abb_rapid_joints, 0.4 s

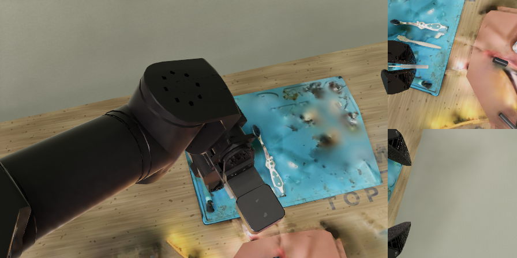R joints -4 -7 -30 -148 10 69 56, 483 -343 260, 94 24 -24, 25 -97 1, 92. L joints -98 8 -115 -75 -4 -14 -55, 486 -87 49, 13 -15 -98, -8 98 -16, 6. Camera 162 94 761, 52 -20 -83, -37 -93 0
T_ROB_R: MoveAbsJ [-4.2,-6.7,-30.2,-148.0,10.2,69.5,55.6], vmax, fine, tool0;
T_ROB_R: g_MoveTo 92.4;
T_ROB_L: MoveAbsJ [-97.9,7.7,-115.4,-74.6,-3.8,-13.8,-55.2], vmax, fine, tool0;
T_ROB_L: g_MoveTo 5.8;

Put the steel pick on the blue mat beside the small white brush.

T_ROB_L: MoveAbsJ [-95.6,6.2,-114.9,-70.9,-12.5,-22.2,-50.2], vmax, fine, tool0;
T_ROB_L: g_MoveTo 0.0;
